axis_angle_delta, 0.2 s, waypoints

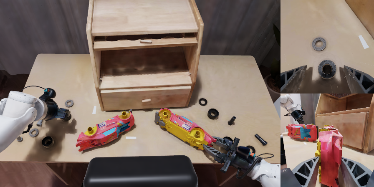R 324 -276 55, 55 83 -5, 83 -55 -1, 32. L 475 316 65, 49 -18 -85, -36 -93 0, 62. Camera -4 2 853, 58 -2 -81, -2 -100 1

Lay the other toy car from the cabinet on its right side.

right position: 0.0 0.0 0.0; gripper: 0.0
left position: 0.0 -0.1 0.0; rotation: -0.81 -0.58 0.02 0.2; gripper: 6.2
